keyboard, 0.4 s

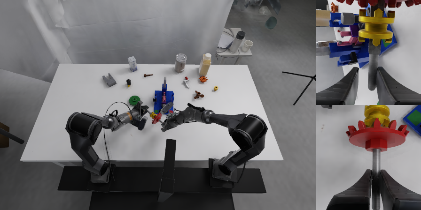R 50 850 401, -52 84 17, 64 25 73, 9. L -56 847 487, 62 47 62, -31 88 -36, 20. Camera 927, 1 85 52, 100 -2 0

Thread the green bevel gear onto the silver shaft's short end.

R> a1 r1 x9 L> a11 r4 s11 j1 x1
